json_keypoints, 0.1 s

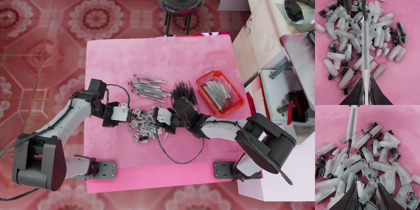R 205 39 39, 10 80 -59, 99 -12 0, 23. L 205 172 70, -8 -60 -80, -99 12 0, 8. Camera 0 40 862, 33 -1 -94, 0 -100 1
{"right": {"points": [192.8, -57.2, 110.2, 183.1, 41.4, 39.0, 226.2, 35.9, 38.9]}, "left": {"points": [214.7, 243.3, 165.7, 191.3, 173.6, 69.8, 219.5, 170.0, 69.7]}}

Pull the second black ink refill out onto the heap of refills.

{"right": {"points": [182.7, -46.9, 126.7, 172.6, 51.6, 55.4, 216.5, 46.0, 55.2]}, "left": {"points": [214.6, 243.3, 165.7, 195.4, 173.1, 69.8, 215.3, 170.6, 69.7]}}
